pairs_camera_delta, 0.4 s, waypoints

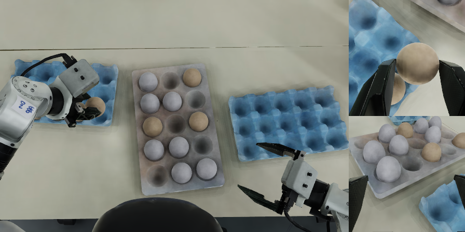R 147 95 636, -84 -34 42, 46 -86 22, 82. L -168 -22 691, 44 2 90, 59 75 -30, 38. Camera 725, 0 -35 -94

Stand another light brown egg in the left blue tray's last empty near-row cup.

R: position x=+0 y=+0 z=+0 | L: position x=+1 y=+13 z=+30 rotation rx=+0.1 ry=+0.0 rz=+0.2 grip=-12
